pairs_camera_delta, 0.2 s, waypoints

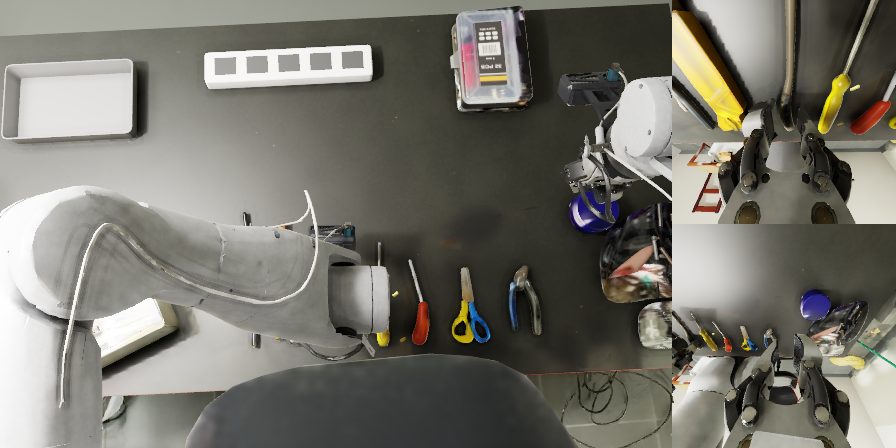R 340 -54 831, 0 20 98, 100 -8 2, 20. L 10 137 937, 0 20 98, 100 -2 1, 28. Camera 969, 0 -20 -98

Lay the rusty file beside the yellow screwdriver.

R: position x=+0 y=+0 z=+0 grip=+1 | L: position x=-4 y=-6 z=-24 rotation rx=-0.3 ry=+0.2 rz=-0.1 grip=+1
